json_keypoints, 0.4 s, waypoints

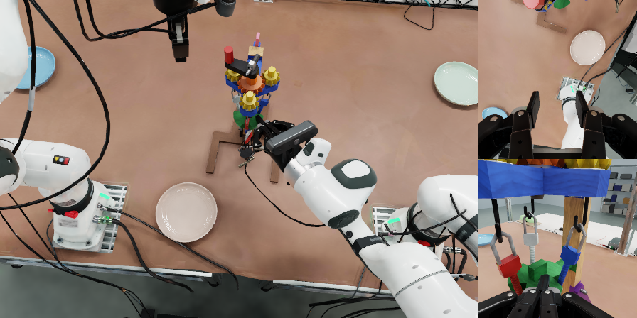R 190 -8 316, 80 55 -26, 56 -83 0, 1. L 183 169 593, -2 9 -100, -97 -24 0, 46. Camera -283 21 1153, 39 2 -92, 8 -100 1
{"right": {"points": [93.9, -73.4, 347.2, 183.8, 0.5, 316.4, 195.4, -16.5, 316.3]}, "left": {"points": [185.9, 158.8, 712.7, 151.0, 161.2, 593.3, 215.0, 177.2, 593.1]}}

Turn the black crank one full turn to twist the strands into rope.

{"right": {"points": [93.9, -73.4, 347.2, 184.0, 0.3, 316.4, 195.2, -16.2, 316.3]}, "left": {"points": [236.9, 69.8, 699.3, 202.5, 72.7, 579.8, 266.5, 88.4, 579.9]}}
